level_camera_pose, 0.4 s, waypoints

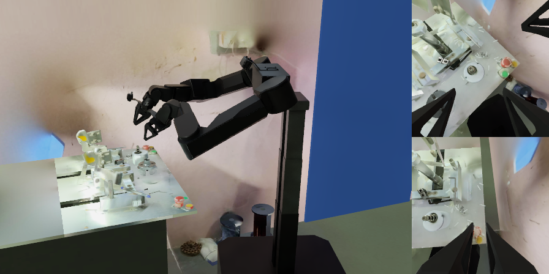R -331 671 2042, -56 81 -16, -28 0 96, 23. L -241 678 1887, -55 80 24, 38 -1 92, 88. Base. Camera 812, 0 34 94, 100 0 0
R417668761444581484472500596023 L440669722445580524538499592088 B500500500

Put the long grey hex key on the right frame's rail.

R417668761444581484472500596024 L440669722445580524538499592090
